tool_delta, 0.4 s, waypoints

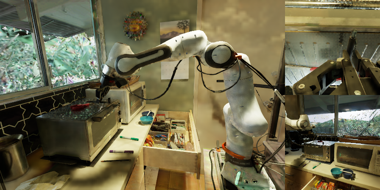R -260 207 789, -48 87 9, -21 -2 -98, 14. Camera 517, -1 23 97, 100 4 0

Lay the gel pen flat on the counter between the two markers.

R505500491502499499486
